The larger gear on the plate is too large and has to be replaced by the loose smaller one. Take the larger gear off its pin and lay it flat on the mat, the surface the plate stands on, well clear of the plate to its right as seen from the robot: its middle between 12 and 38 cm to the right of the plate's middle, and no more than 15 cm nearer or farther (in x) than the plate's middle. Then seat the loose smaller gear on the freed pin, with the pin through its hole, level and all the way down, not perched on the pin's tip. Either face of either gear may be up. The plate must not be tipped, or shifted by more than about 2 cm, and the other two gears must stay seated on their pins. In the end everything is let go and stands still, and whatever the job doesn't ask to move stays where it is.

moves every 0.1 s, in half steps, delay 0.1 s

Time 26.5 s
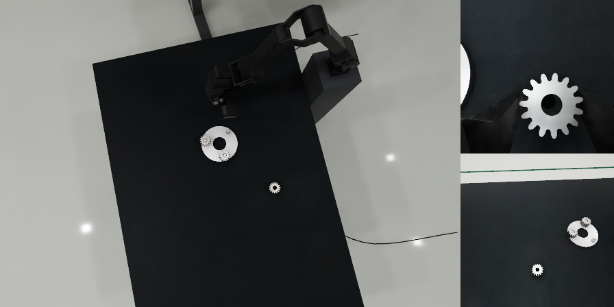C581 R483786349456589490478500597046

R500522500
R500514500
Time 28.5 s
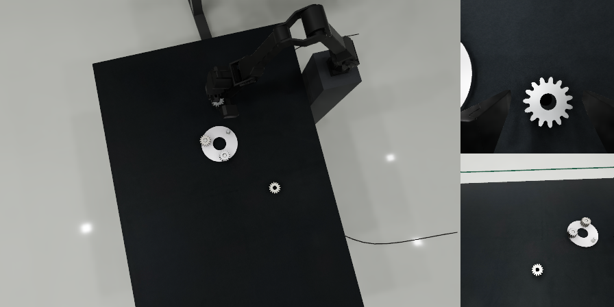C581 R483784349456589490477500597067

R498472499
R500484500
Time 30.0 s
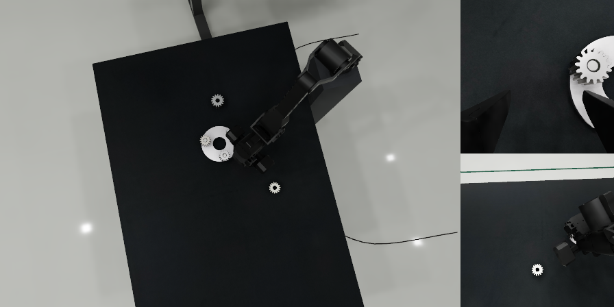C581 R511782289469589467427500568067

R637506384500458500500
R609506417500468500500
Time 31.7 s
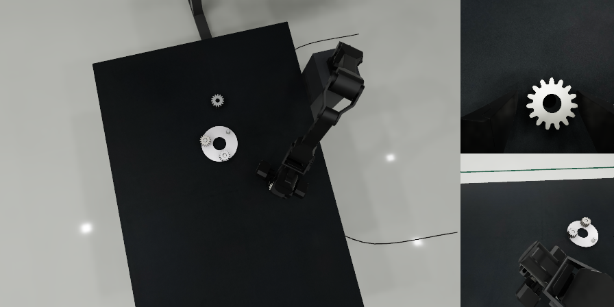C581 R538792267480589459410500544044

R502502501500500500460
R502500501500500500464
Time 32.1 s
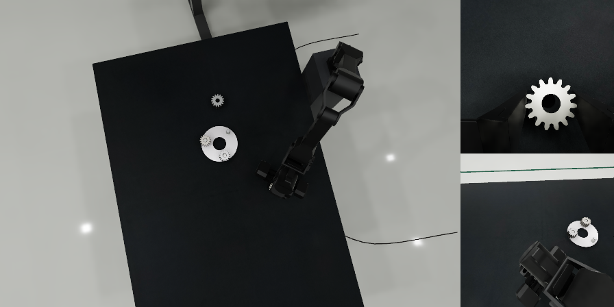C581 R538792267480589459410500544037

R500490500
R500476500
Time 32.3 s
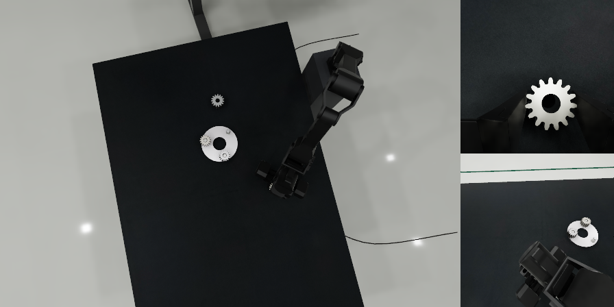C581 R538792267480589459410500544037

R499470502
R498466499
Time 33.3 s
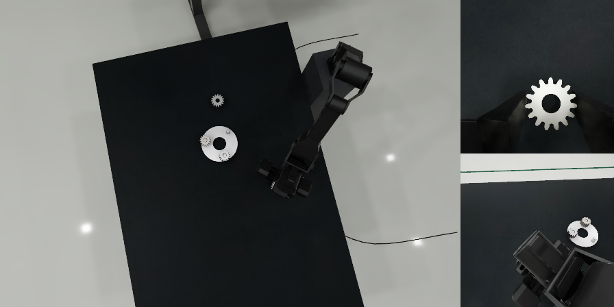C581 R538780267481589460410500544037

R498496499
R498496499
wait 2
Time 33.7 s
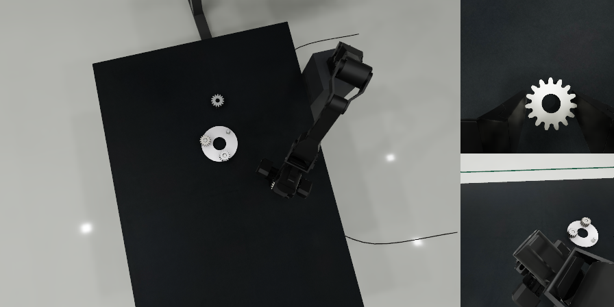C581 R538780267480589459410500544037

hold
R484500510498504499490
R438502541497518501490
R387502585494534504490
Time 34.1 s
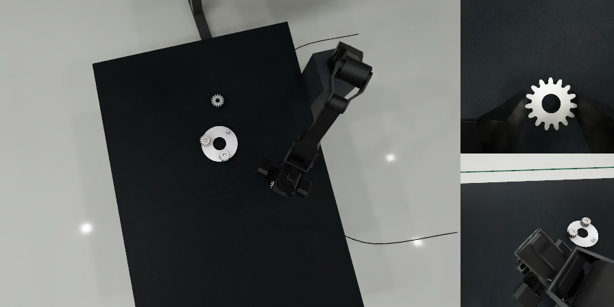C581 R535780269480589459411501546037

R352502630493546505490
R348500662492552507490
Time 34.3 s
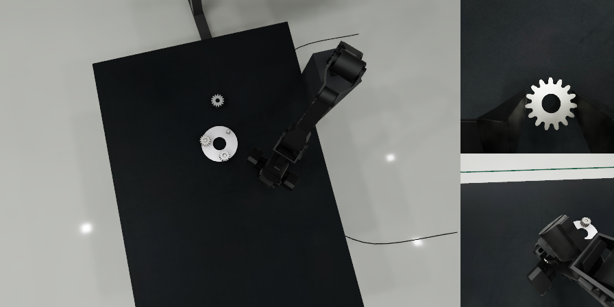C581 R523780278473588461418501558037

R361498677491554509490
R391500674494550508490
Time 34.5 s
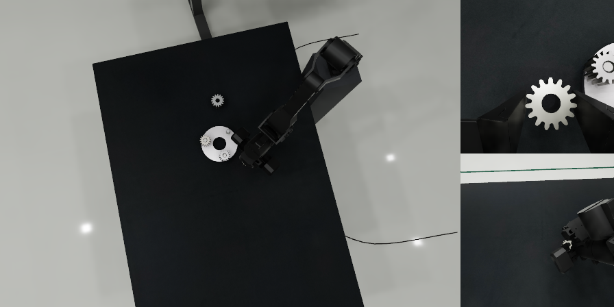C581 R508780295463586464431501572037

R425500646495540506490
R457498593497524505490
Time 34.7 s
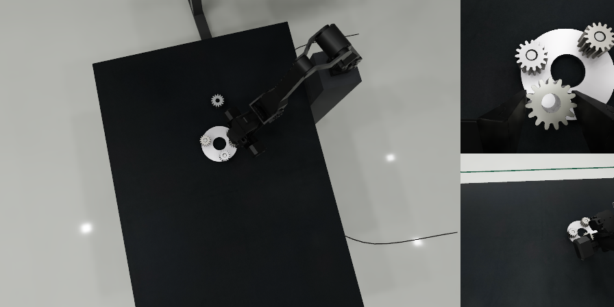C581 R498780312455584469444501583037

R484498537499510502490
R496498507
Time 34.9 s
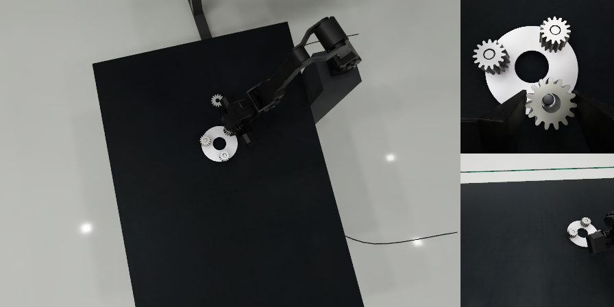C581 R495780319452583472451500587037

hold
hold
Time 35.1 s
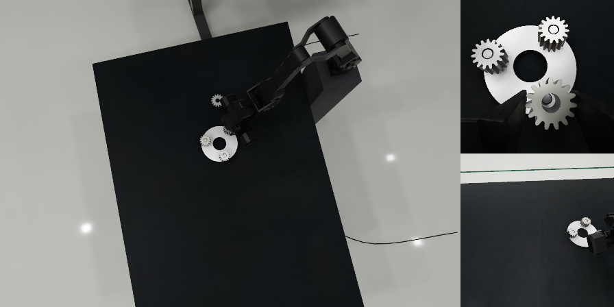C581 R495780319452583472451500587037

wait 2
R500502500
R500508500
R500510500
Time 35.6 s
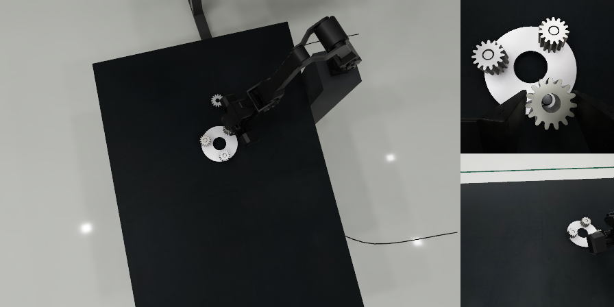C581 R494780319452583472451500587037

R502512501
R502512501
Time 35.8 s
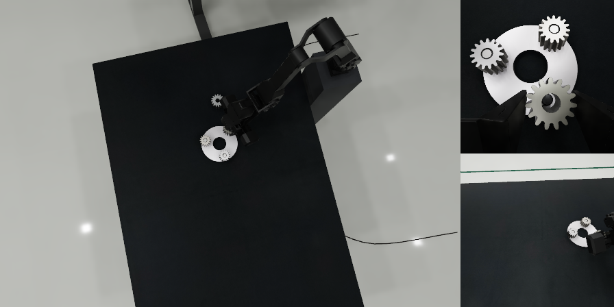C581 R494781319452583472451500587037

R504512502
R502508501
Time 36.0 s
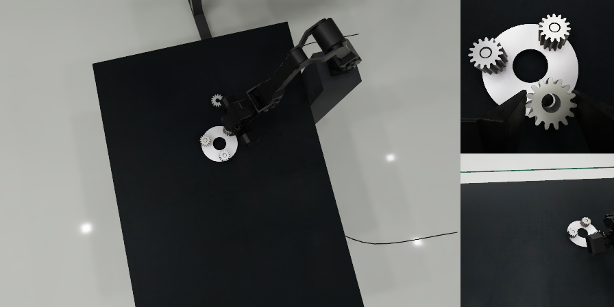C581 R494782319452583472451500587037

R502508501
R502508501
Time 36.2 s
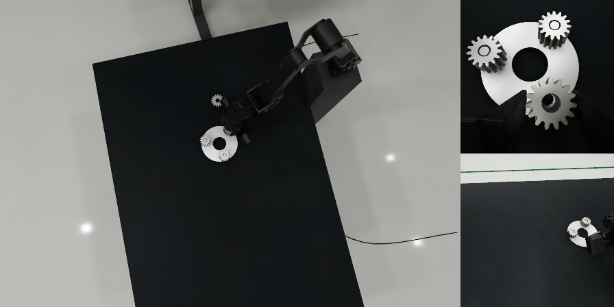C581 R495782319452583472451500587037

R502508501
R502508501
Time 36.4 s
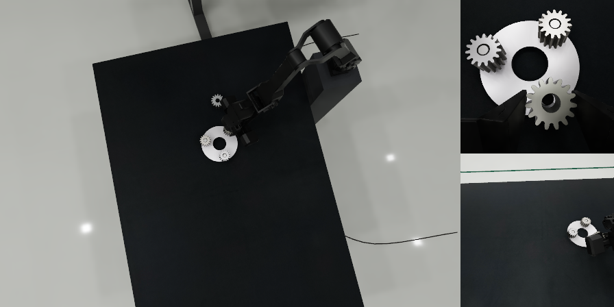C581 R495783319452583472451500587037

R501508498
R499506497
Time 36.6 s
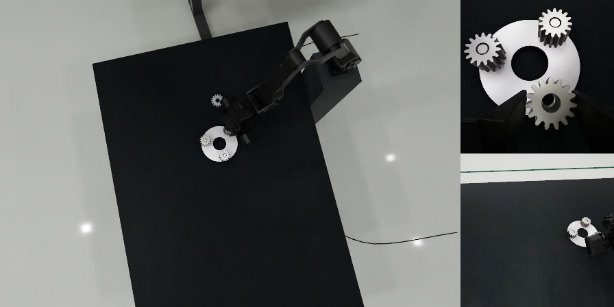C581 R495783319452583472451500587037

R498506499
R500506500
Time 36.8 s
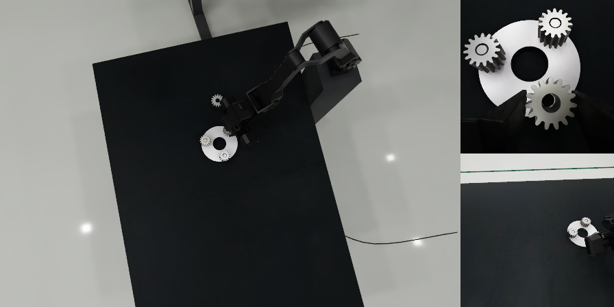C581 R494784319452583472451500587037

R500506500
hold
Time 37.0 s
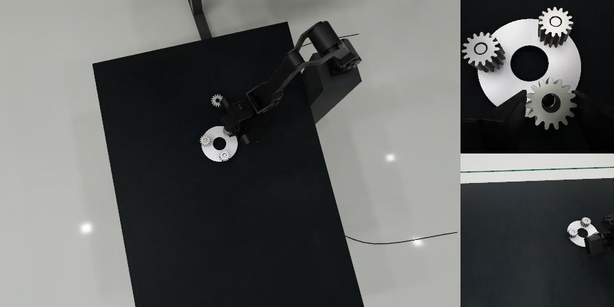C581 R494784319452583472451500587037

hold
hold
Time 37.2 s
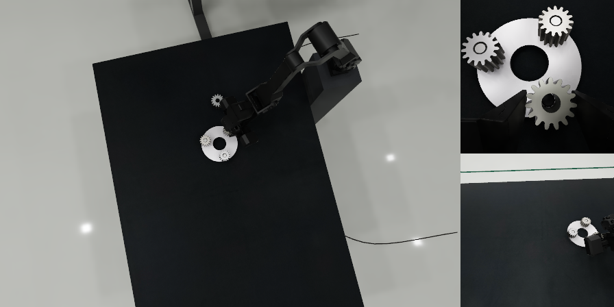C581 R494785319452583472451500587037

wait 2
R500500500503500495490
R500500500504500491490
R498502499506500487490
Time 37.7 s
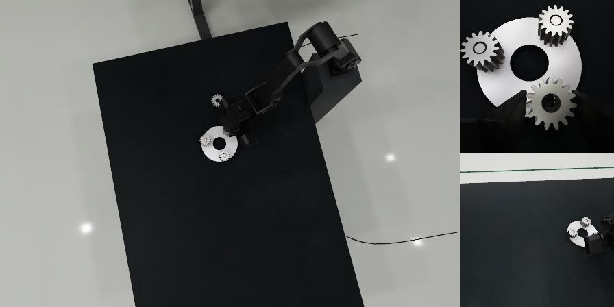C581 R494785319453584473451500587037

R500504500508500488490
R498508499507500490490
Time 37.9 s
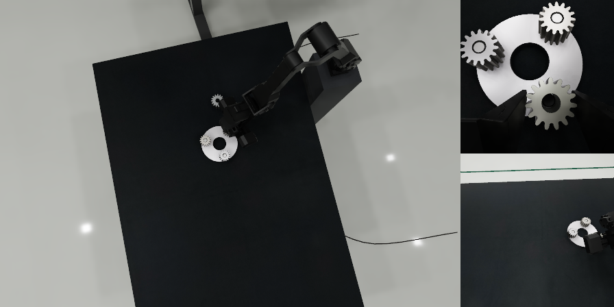C581 R494785319458587476451501587037

R500514500504500493490
R500516500
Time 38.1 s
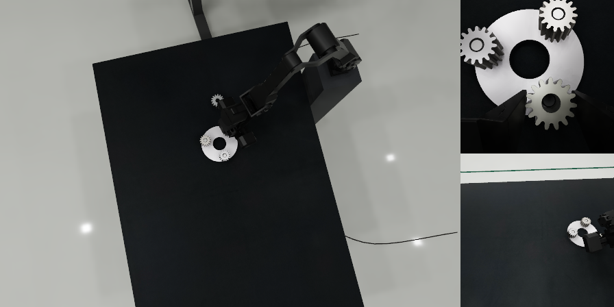C581 R494786319460589477451500587037

R500518500
R500516500
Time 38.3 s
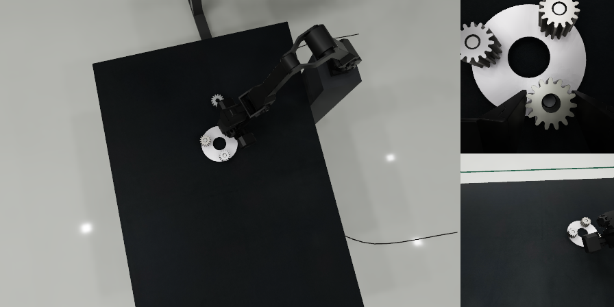C581 R494788319461589477451501587037

R500516500
R502512501
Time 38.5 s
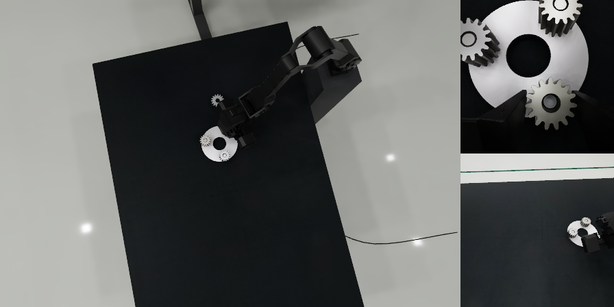C581 R494789319461589477451501587037

R500508500
R502504501500500500524
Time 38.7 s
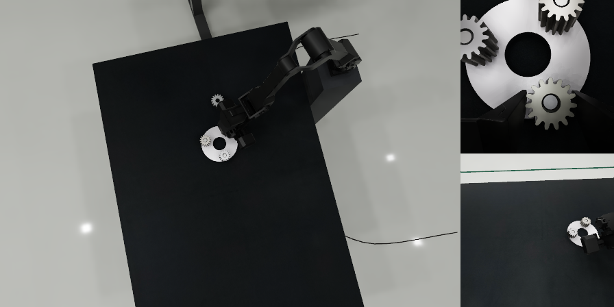C581 R494790319461589477451501587037

R502502501500500500524
R500500500500500500523
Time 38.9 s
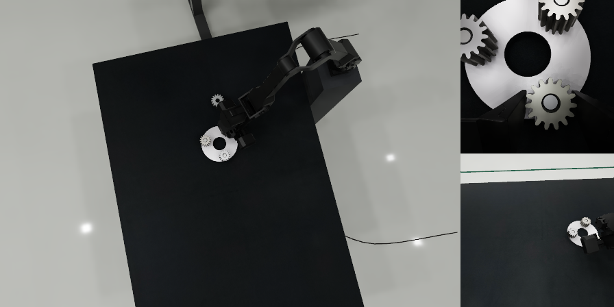C581 R494790319460589477451501587047

hold
hold
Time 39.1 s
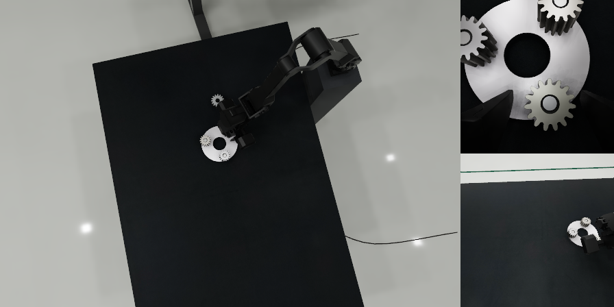C581 R494790319460589477451501587060

hold
hold
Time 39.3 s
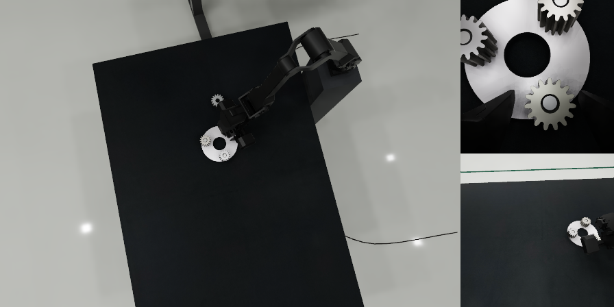C581 R494790319460589477451501587060

hold
R502488501
R500476500
R502472501
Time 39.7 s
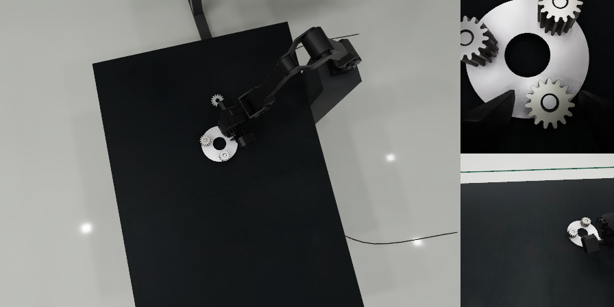C581 R494788319461589477451501587060

R502472501
R502470501
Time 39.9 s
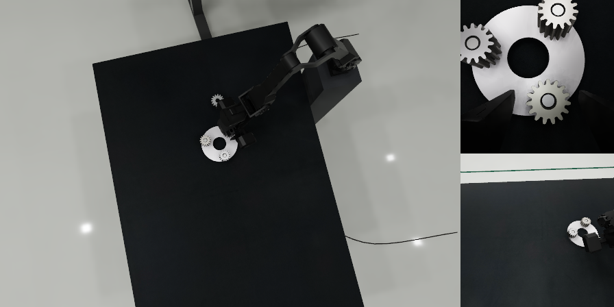C581 R494786319461589477451501587060

R502470501
R500470500
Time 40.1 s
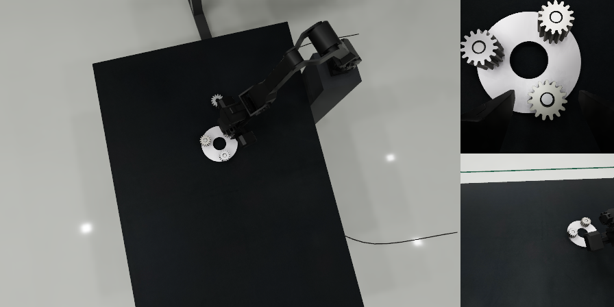C581 R494783319461589477451501587060

R500470500
R500478500
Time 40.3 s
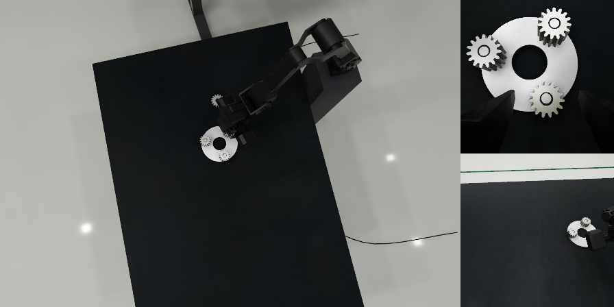C581 R494780319461589477451501587060

R500490500
hold
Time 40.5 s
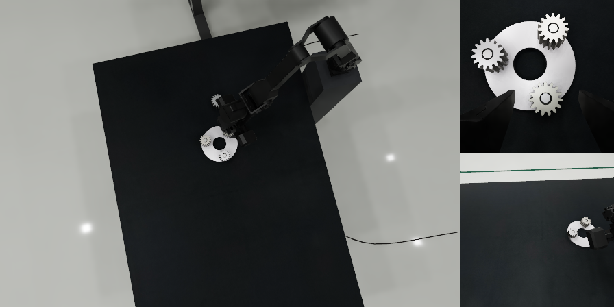C581 R494778319461589477451501587060

hold
hold
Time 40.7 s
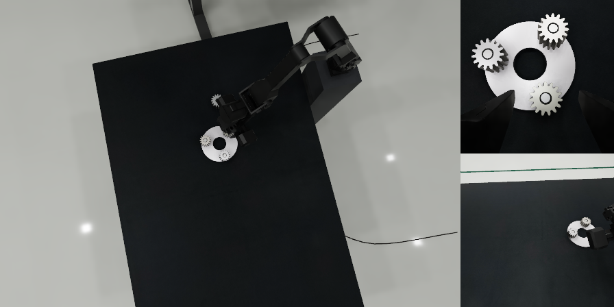C581 R494778319461589477451501587060

hold
hold
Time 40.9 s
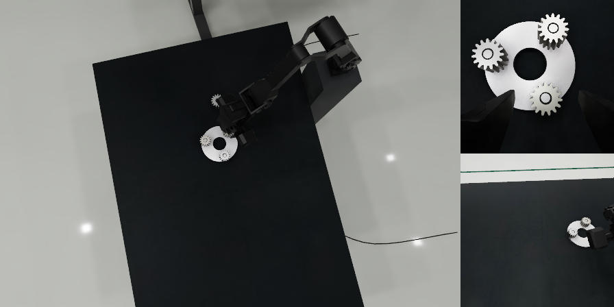C581 R494778319461589477451501587060

hold
hold
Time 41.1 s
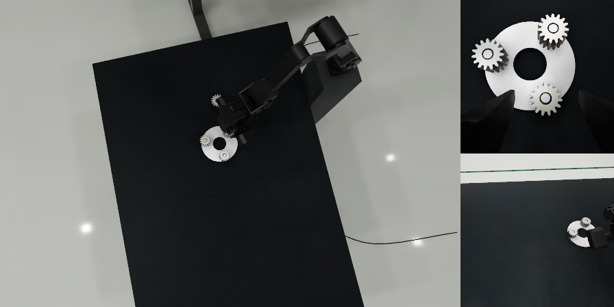C581 R494778319461589477451501587060

hold
hold
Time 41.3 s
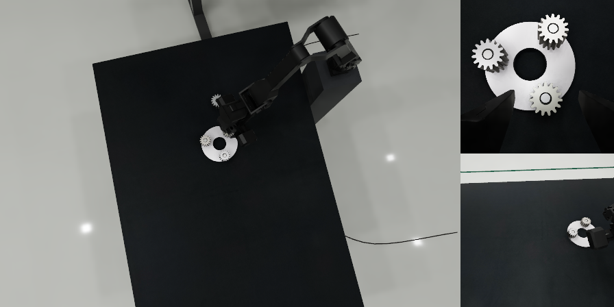C581 R494778319461589477451501587060

hold
hold
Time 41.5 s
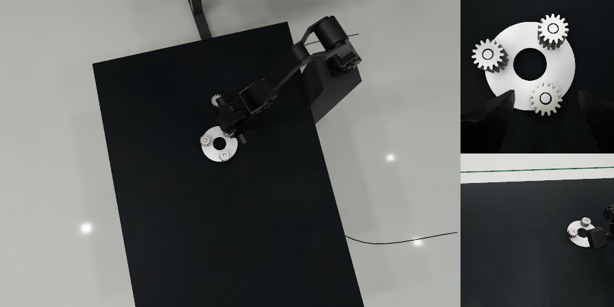C581 R494778319461589477451501587060

hold
hold
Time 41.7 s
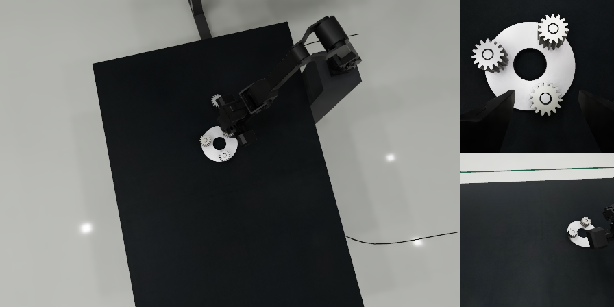C581 R494778319461589477451501587060

done
